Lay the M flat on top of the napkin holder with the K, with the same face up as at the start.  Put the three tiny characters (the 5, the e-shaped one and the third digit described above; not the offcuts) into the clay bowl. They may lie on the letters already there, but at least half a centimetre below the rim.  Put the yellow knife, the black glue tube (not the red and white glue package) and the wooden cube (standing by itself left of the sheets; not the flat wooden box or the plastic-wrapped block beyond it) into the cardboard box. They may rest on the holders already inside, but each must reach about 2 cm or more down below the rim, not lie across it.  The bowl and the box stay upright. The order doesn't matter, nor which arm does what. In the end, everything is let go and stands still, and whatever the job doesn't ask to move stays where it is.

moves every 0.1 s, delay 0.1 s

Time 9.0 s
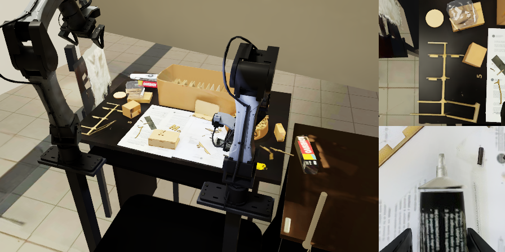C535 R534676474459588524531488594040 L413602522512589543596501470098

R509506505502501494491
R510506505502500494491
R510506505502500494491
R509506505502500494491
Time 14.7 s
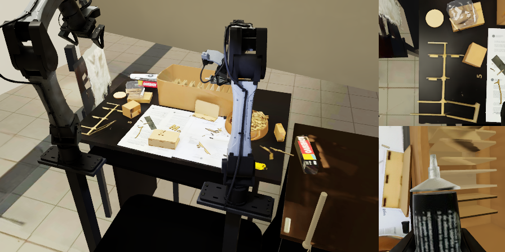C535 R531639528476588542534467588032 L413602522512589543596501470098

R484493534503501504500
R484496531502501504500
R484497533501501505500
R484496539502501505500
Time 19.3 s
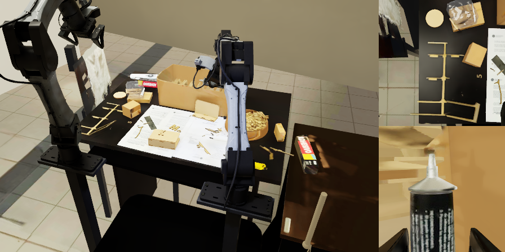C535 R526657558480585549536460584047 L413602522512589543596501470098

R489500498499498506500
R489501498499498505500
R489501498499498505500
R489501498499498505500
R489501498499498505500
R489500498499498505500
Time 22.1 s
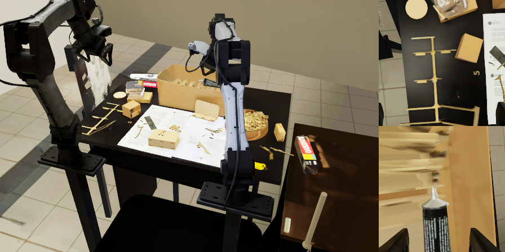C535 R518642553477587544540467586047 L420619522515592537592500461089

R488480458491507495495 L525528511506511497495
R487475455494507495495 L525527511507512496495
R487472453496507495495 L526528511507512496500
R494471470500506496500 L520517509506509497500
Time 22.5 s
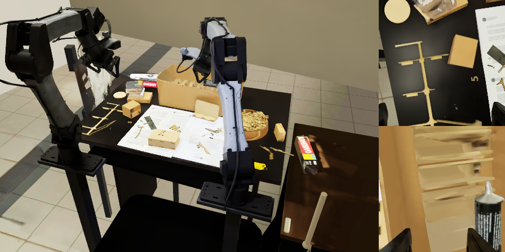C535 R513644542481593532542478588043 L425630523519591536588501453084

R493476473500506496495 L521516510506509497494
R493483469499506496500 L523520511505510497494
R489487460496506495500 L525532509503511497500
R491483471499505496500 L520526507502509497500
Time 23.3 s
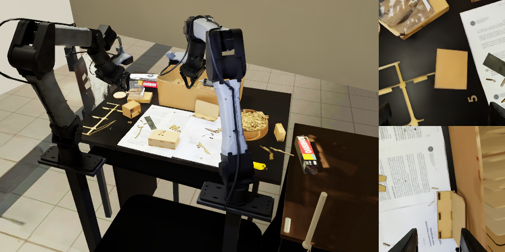C535 R502641520488597522547486587033 L434646527526590536580501440078

R491485470499505497500 L513517504501506497500
R493489468498507496500 L513515504502504497500
R495493467497507495500 L512516503502503498500
R493500470497505495500 L510513501501503498500
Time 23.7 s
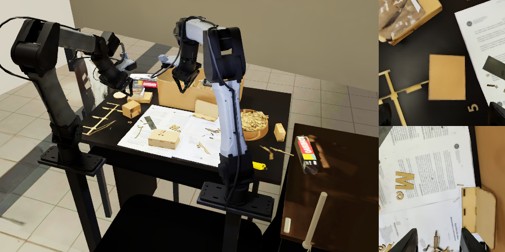C535 R496641511490598518550489586033 L437652527528589536577501437078

R496506475497504495500 L507506502
R501516482496504495500 L505502502
R503520488497503495500 L505502500
R502523494498502496500 L504503499
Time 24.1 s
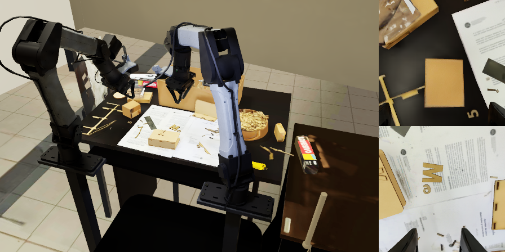C535 R493647502495599509552495585033 L438654528529589537577502436078

R502527496498501496500 L504503498
R502520499499501496500 L504503498
R502521500498500496500 L504503498
R502519500498500496500 L504503498
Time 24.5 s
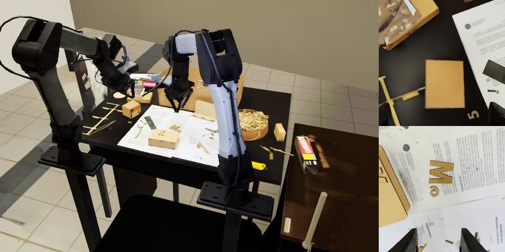C535 R492655500497600505553497585033 L438654528529588537577502436078

R502519499498500496500 L504503498
R503517498498500496500 L504503498
R503513498499500497500 L503503498
R503510499500500497500 L503503498
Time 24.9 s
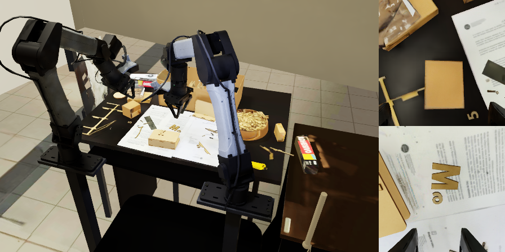C535 R492660499498600502553499585033 L439654528529588537576502436078

R503509499500500497500 L502502499
R503510499499500497500 L502501499
R503510499499500497500
R504511498498500496500
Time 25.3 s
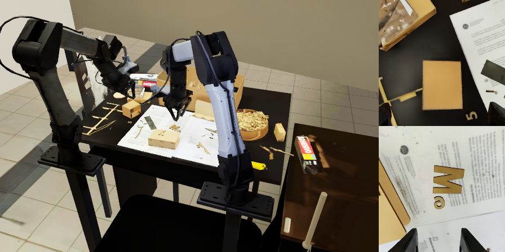C535 R491663499499600501553500585033 L439654528530588536576501435078

R504508498499499497500
R504505499499499497500
R504502500
R504500500
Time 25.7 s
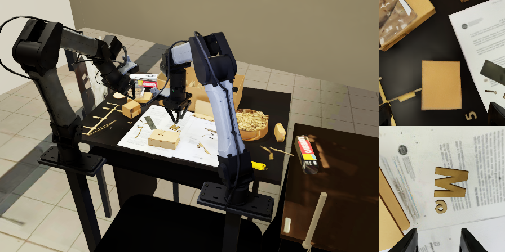C535 R491666498499600500553501585033 L439654528530588536576501435078

R504500500
R504499500
R504499500
R504499500
R504499500
R504499500
R503499500
R503499500
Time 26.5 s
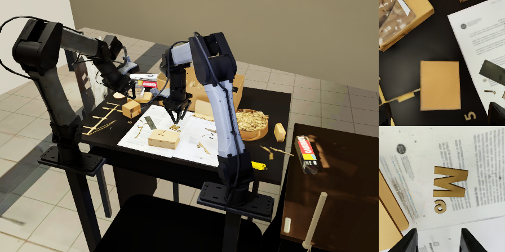C535 R491666498500600500553500585033 L439654528530588536576501435078

R502499499
R501499499
R501499499
R501499499
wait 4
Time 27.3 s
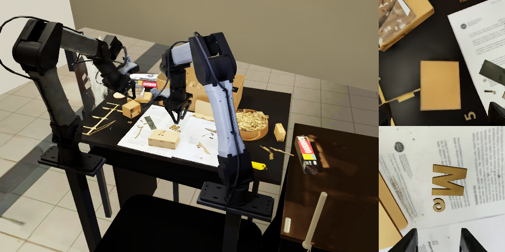C535 R492666498501600500553500585033 L439654528530588536576501435078

hold
hold
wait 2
L504510505
L509521510
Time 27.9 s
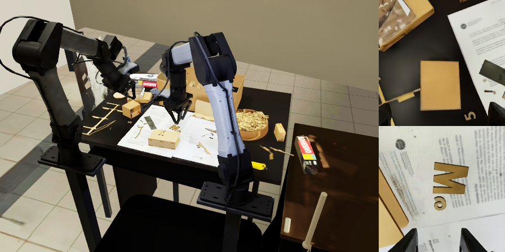C535 R492666498501600499553500585033 L439655528530588536576501435078

R500510501501500500495 L511528512
R500521500501500500495 L510528513501500500500
R500528500 L506521512
R501532499 L504517512504499499500
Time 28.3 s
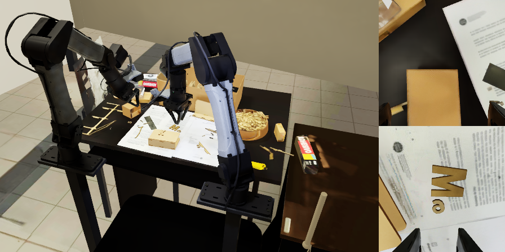C535 R492668498501600500553499585029 L442664529530590532575499433078

R500528501 L502517509503499499500
R499524502 L501517508503499499500
R498516502 L501511506503499499500
R499515502 L500510506503499499500
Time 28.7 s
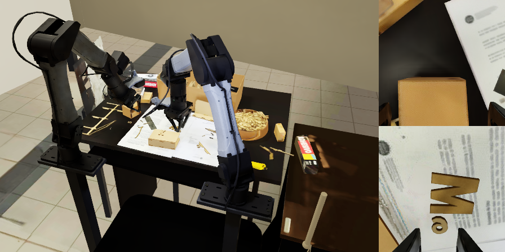C535 R492675498502600499553500585029 L443671530530590533575499433078

R499515501 L501508507503499499500
R500516500 L500510506
R501514498 L500508504
R501511498 L500503504
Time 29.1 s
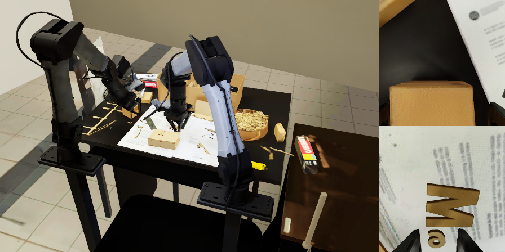C535 R492678499501600500553499585029 L443675531531589534575500433078

R501511497 L500499504
R501511497 L499499503
R501511497 L499499502
R501511497499500500495 L499500502500499500495
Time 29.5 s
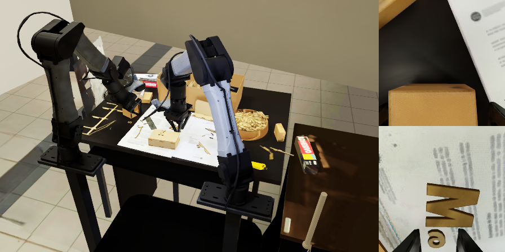C535 R492678499501600500553499585029 L443675531531589535575500433078

R501511497499500500495 L499499502500499500495
R501511497499500500494 L499499502500499500494
R501511497499500500494 L499499502500499500494
R501511497500501500494 L499499502500499500494
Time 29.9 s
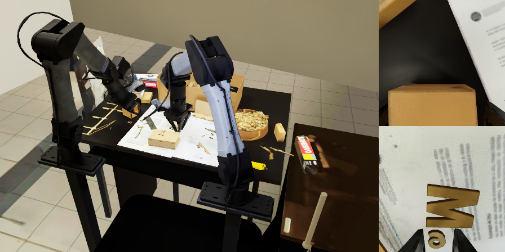C535 R492677499501600500552499585022 L443675531531588535575500433071

R502511497499501499494 L499499502500499500494
R502511497499501499494 L499499502500499500494
R502511496499501499494 L499499502500499500494
R502511496499501499494 L499499501500499500494
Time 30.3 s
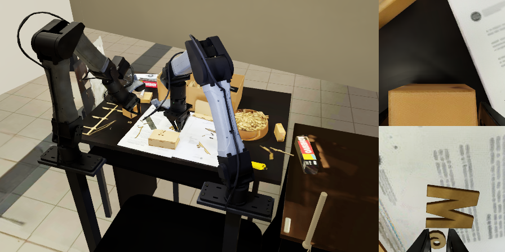C535 R492677499501600500552499585014 L443675531531589535575500433062

R502511496499501499495 L500499501500499500494
R502511496499501499495 L500500501500499500494
R502511496499501499495 L499499501500499500494
R502511496499501499495 L499499502500500501494
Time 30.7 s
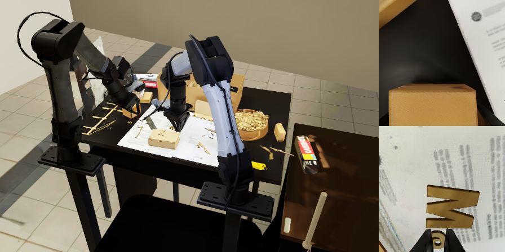C535 R492677499501600500552499585012 L443675531531589535575500434053

R502511496499501499507 L499499501501500501494
R502511496 L500499501501500501494
R502511496 L499499502501500501494
R502511496 L499499502501500501494
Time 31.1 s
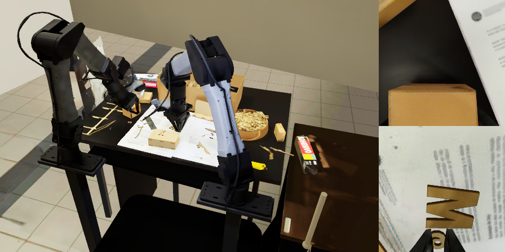C535 R492678499501600501552499585012 L443675531531589535575500434045

R502511496 L499499502501500501494
R502510496 L499499502501500501495
R502511496 L499499502501500501495
R502508496 L499499502501500501507
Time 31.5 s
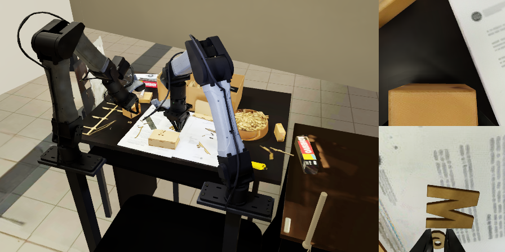C535 R492678499501600501552499585012 L443675531531589535575500434043

R502505496 L499499502
R502502496
R502499496
R502497497
R502497498
R502497498
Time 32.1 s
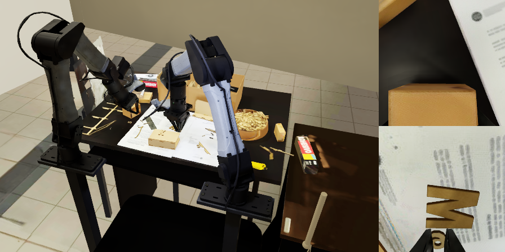C535 R492678499501600501552499585012 L443675531531589535575500434043

R502497498
R502497498
R502497497
R502497497
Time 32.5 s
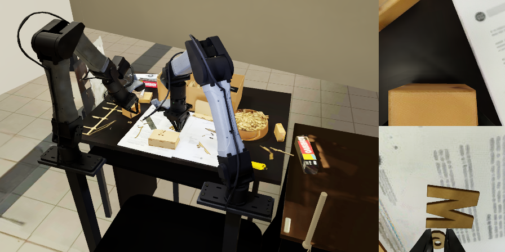C535 R492677499501600501552499585012 L443675532530589535575501434043

R502497498
R502497498
R501497498
R502497497
R502497498
R501497498
R501497498
R502486498 L501489499
R502474498 L500477500
R506460498 L502463500
R508447501501500501500 L504452501500501499500
R520439501 L506444500
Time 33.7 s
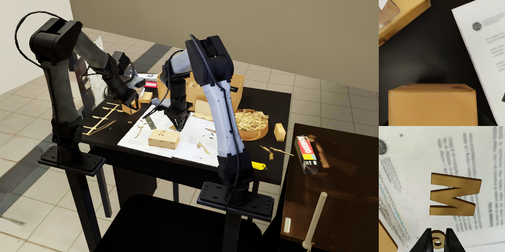C535 R492676498503600498552500585012 L443671532530589535575501434043

R530434500503498502500 L508443498498503500500
R541445499502498502500 L507450493496503501500
R546459498502497501500 L506457491495503501500
R546471496501496501500 L504463489495503502500
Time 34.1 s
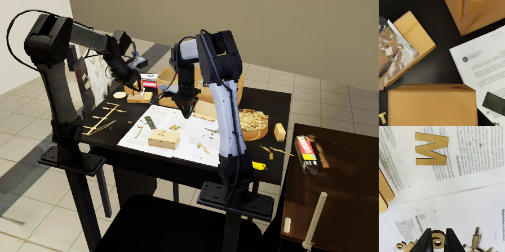C535 R501660499502600499553500585012 L447651537532587538574502433043

R545480495501495501500 L508468492495503502500
R545485493501495501500 L514470496495503501500
R545486494502495501500 L517473501496503501500
R532486496502495501500 L512487499495502502500
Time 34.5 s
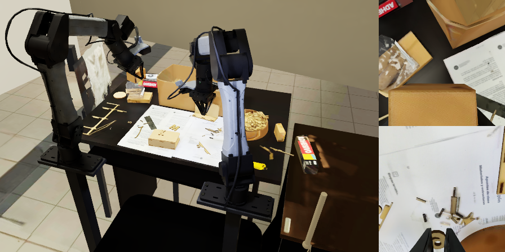C535 R517658498503600498553501585012 L451638539533587537571502430043

R532486498503495501500 L517497502494501502500
R535487499503495501500 L523501506494501502500
R541487497503495502500 L532499514495501502500
R533486498504496501500 L524499511497500501500
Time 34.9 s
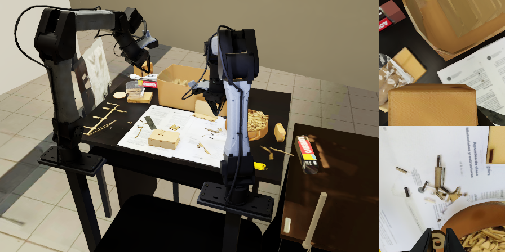C535 R528658497503600496551502586012 L459634542534588533568501427043

R533486498504496501500 L523500511497499501500
R534486499504495501500 L524502512497499502500
R539487499504495501500 L532503518497499502500
R532487499504496501500 L525505512497499501500
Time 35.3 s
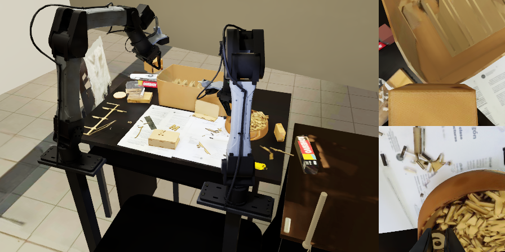C535 R540657497502600496550502586012 L469633548534588532567501425043

R527491500504496501500 L523507511496499502500
R523494501504495501500 L524505512496499502500
R524497502504495501500 L532502519
R518497502504496501500 L524506511497499502500
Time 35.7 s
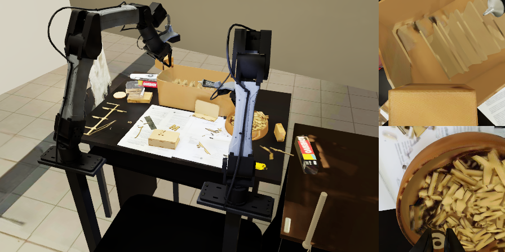C535 R550657496502600497549502587012 L479633554535588531565501424043

R516506502503497501500 L521513508496499503500
R513515502503497501500 L521518509495499503500
R508514501502498501500 L516515509497499502500
R507519502 L513523505497499502500
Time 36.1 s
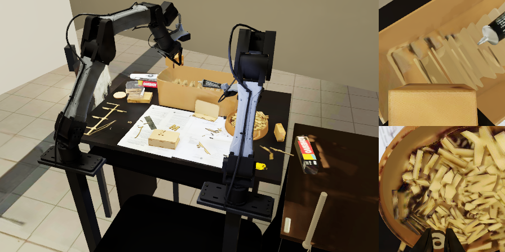C535 R555660496502600498548501588012 L489634560536588531564501423043

R508522504 L507529500496498503500
R508527504 L507532502497498502500
R508528504 L507539504498498502500
R505518505503499501500 L505533503498498501500
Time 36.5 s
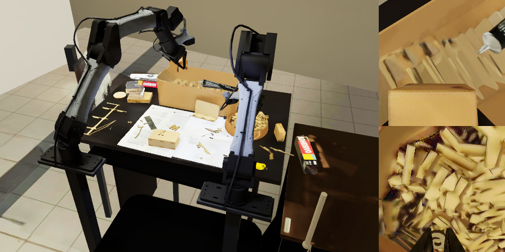C535 R557668495502600497547502588012 L492640560535589529563501423043

R504507506504499501500 L504530504
R502499506504499501500 L505526505
R501498504503499501500 L505525504
R501498502 L504523503
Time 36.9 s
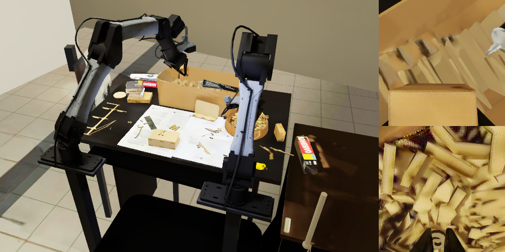C535 R558672496502600498547500588012 L492647561534590528563500423043

R500497502 L504521503
R500497501 L503520502
R500498501 L503521501
R500498501 L502522500
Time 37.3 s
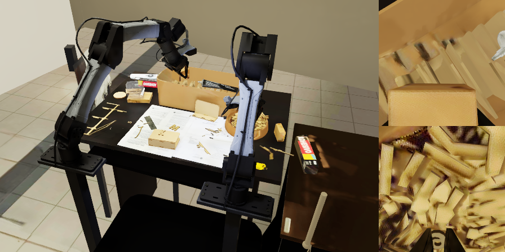C535 R558672496502600499547500588012 L493650562535589529564500423043

R500497501 L502522500
R500498501 L502522499498498501500
R500497501 L501519499
R500497501 L500516499
